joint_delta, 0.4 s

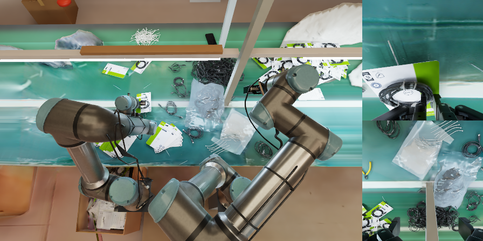R joints 45 -127 111 -96 -70 -41, 376 -316 434, 49 0 -87, 0 100 0, 87. L joints 77 -70 134 -185 -83 -11, 562 300 52, 53 0 -85, 0 100 0, 14. Camera -97 -4 1089, 46 2 -89, 1 -100 -1

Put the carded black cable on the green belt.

R500500500500500500501 L499468493536500499486
